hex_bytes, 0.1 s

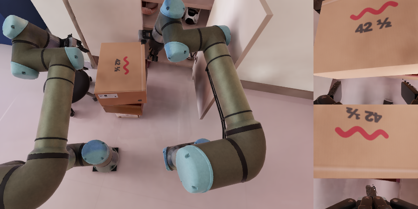R -21 611 600, -27 93 23, -7 -26 96, 0. L -331 623 580, 42 85 34, 6 34 -94, 88. Camera 1041, 2 88 48, 100 -2 0

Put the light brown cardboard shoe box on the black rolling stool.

7F17EF855800800800FFE7E681D857800800800000
